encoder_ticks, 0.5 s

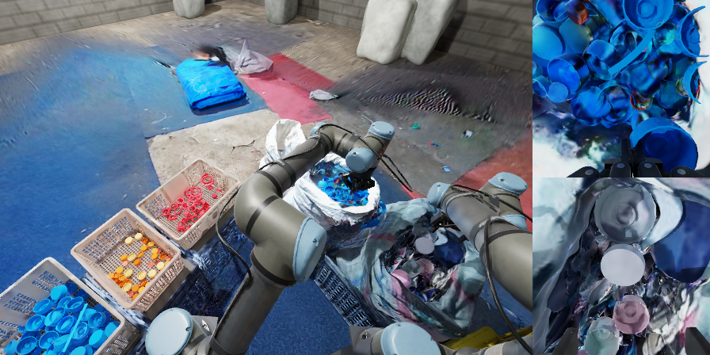R joints -114 -96 -116 -61 91 1, 378 -615 801, 0 0 -100, -43 -90 0, 87. L joints -128 -134 -51 -87 90 -22, 533 -276 853, 0 1 -100, -28 -96 -1, 4. Camera -91 61 1606, 67 3 -74, 5 -100 1
751,961,734,1359,3084,2062,87,594,526,1466,1056,3078,1797,4

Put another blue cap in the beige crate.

751,961,734,1359,3084,2062,88,617,592,1356,1104,3077,1793,0
